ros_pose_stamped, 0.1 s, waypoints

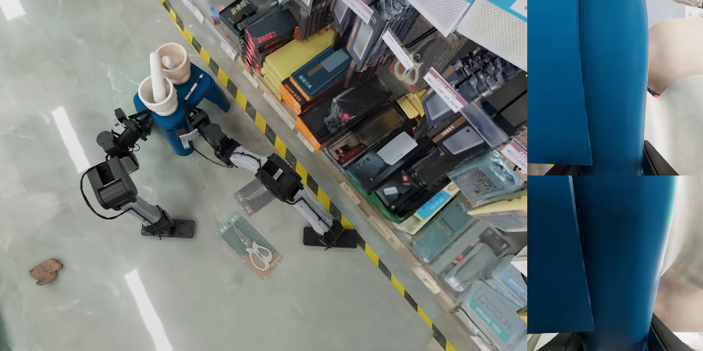R 420 240 183, 71 71 2, -1 -2 100, 35. L 394 379 183, 84 -54 -1, -1 -2 100, 35. Camera -107 -101 1271, 26 4 -97, 6 -100 -3
right_pose: {position: {x: 0.4201, y: 0.2399, z: 0.1828}, orientation: {x: 0.270, y: 0.645, z: 0.662, w: 0.270}}
right_gripper: {position: 0.0352}
left_pose: {position: {x: 0.3941, y: 0.3786, z: 0.1830}, orientation: {x: 0.627, y: 0.332, z: 0.343, w: 0.615}}
left_gripper: {position: 0.0352}

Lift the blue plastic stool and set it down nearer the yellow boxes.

right_pose: {position: {x: 0.4192, y: 0.2387, z: 0.2038}, orientation: {x: 0.271, y: 0.651, z: 0.656, w: 0.268}}
right_gripper: {position: 0.0000}
left_pose: {position: {x: 0.3919, y: 0.3773, z: 0.2001}, orientation: {x: 0.627, y: 0.338, z: 0.338, w: 0.616}}
left_gripper: {position: 0.0000}
